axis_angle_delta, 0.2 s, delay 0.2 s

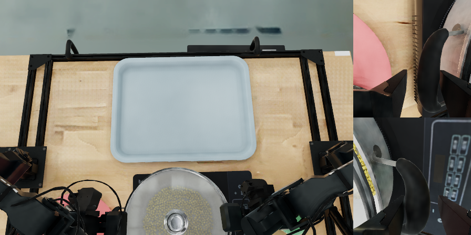R -165 -161 117, -19 34 -92, 0 -94 -35, 31. L -162 174 118, 0 -48 -88, -2 -88 48, 30. Camera -151 7 972, 31 0 -95, -2 -100 0

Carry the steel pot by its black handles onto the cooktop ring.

right position: 1.1 -0.9 2.9; rotation: 0.97 0.03 -0.25 0.9; gripper: 3.1
left position: 0.0 1.2 2.5; rotation: -0.99 0.09 0.03 0.7; gripper: 3.1
